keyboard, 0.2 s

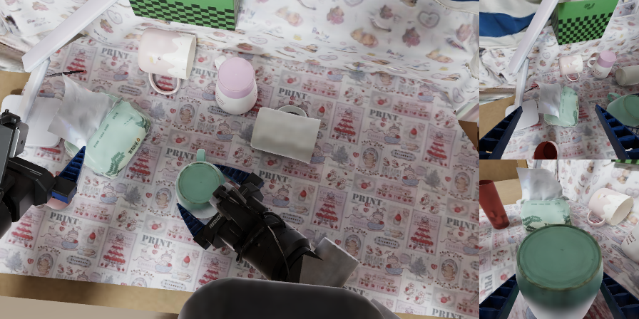R -67 1079 212, -68 42 60, 66 -1 75, 89. L -281 890 246, 31 56 76, 93 0 -38, 101. Camera 1134, 0 97 24, 100 0 0

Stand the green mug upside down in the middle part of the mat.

R> f8 x3
